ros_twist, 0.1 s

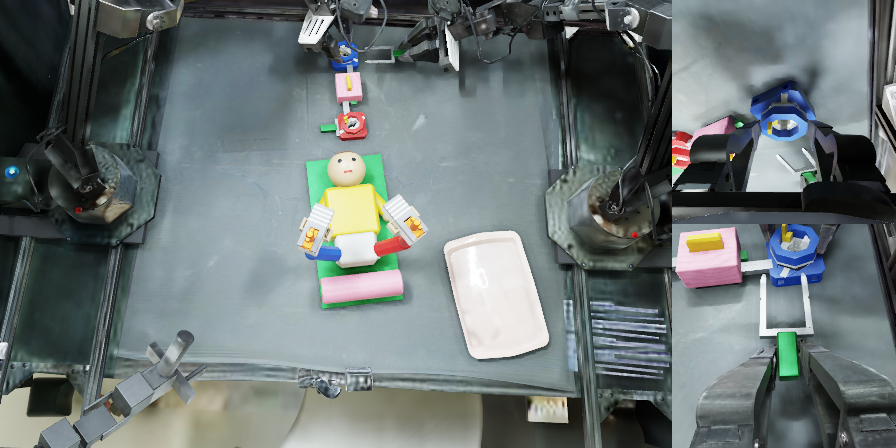R 326 -93 43, -4 85 -53, 100 4 -1, 13. L 332 30 36, -16 -47 -87, 93 -36 2, 43. Camera -292 25 909, 28 0 -96, 5 -100 1

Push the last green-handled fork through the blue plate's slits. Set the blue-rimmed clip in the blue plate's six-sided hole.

right_twist: {linear: {x: 0.000, y: 0.000, z: 0.000}, angular: {x: 0.00, y: 0.00, z: 0.00}}
right_gripper: {position: 0.000}
left_twist: {linear: {x: 0.000, y: 0.000, z: 0.000}, angular: {x: 0.00, y: 0.00, z: 0.00}}
left_gripper: {position: 0.000}
